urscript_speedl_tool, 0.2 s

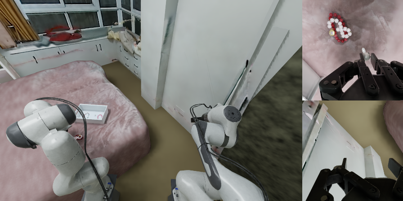R 351 674 455, 4 88 48, -100 3 3, 88. L -715 988 489, -1 100 1, -58 0 -81, 21. Camera 1080, 2 73 69, 100 -3 0

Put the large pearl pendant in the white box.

speedl(in_tool([0.000, 0.000, 0.000, 0.00, 0.00, 0.00]), a=5) # right
rq_move(0) # right
speedl(in_tool([-0.092, -0.245, -0.074, -0.01, -0.01, 1.10]), a=5) # left
rq_move(254) # left
